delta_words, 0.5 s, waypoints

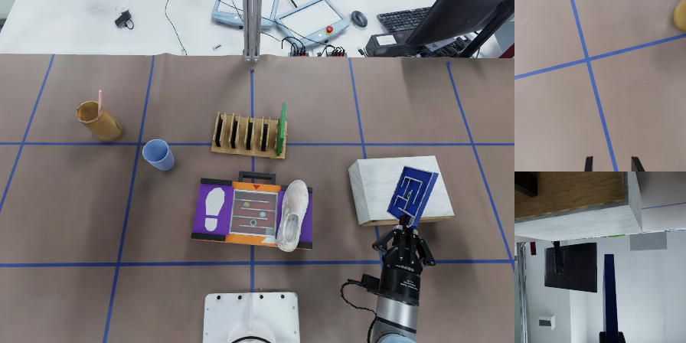R 358 593 99, 31 0 95, -95 -4 31, 13. L -804 580 232, 4 100 8, 97 -2 -24, 42. Camera 820, 2 94 35, 100 -2 0

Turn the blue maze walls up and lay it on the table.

R left 21 up 6 away 5 tipaway 9 tipleft 26 close 13 L right 0 open 1
